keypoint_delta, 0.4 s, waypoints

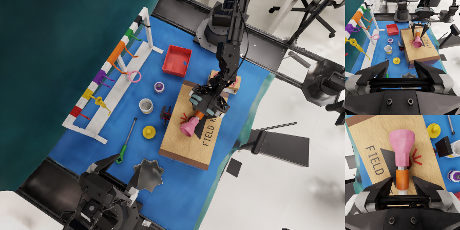R 118 773 212, -29 89 -35, -79 -1 62, 53. L -131 614 13, 42 50 76, 88 0 -48, 68. Camera 891, 0 97 25, 100 0 0

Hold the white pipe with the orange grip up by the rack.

R500500500474500522526501480 L500500500500500500500500500
